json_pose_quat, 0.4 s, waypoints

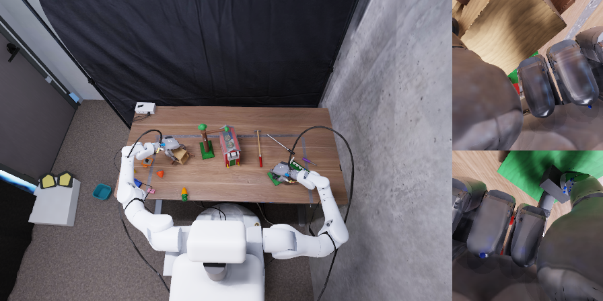R 436 -314 29, 4 3 -100, -88 -47 -6, 11, tips -52 -152 230, -51 -172 231, -28 -145 135, -6 -146 132, 13 -153 122. L 571 303 89, -1 -3 -100, 88 -48 1, 69, tips -79 128 219, -82 213 219, -37 152 123, -16 154 121, 3 162 113. Camera -103 -32 1455, 46 2 -89, 1 -100 -2
{"right": {"position": [0.436, -0.314, 0.029], "rotation": [0.026, -0.856, 0.516, -0.011], "gripper": 0.011, "thumb": [-0.052, -0.152, 0.230], "index": [-0.051, -0.172, 0.231], "middle": [-0.028, -0.145, 0.135], "ring": [-0.006, -0.146, 0.132], "little": [0.013, -0.153, 0.122]}, "left": {"position": [0.571, 0.303, 0.089], "rotation": [0.011, 0.860, 0.510, -0.010], "gripper": 0.069, "thumb": [-0.079, 0.128, 0.219], "index": [-0.082, 0.213, 0.219], "middle": [-0.037, 0.152, 0.123], "ring": [-0.016, 0.154, 0.121], "little": [0.003, 0.162, 0.113]}}

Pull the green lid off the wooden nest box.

{"right": {"rotation": [0.025, -0.856, 0.516, -0.011], "gripper": 0.000, "index": [-0.051, -0.171, 0.231]}, "left": {"position": [0.570, 0.304, 0.081], "rotation": [0.010, 0.860, 0.511, -0.010], "gripper": 0.026, "thumb": [-0.078, 0.128, 0.219], "index": [-0.081, 0.212, 0.219]}}
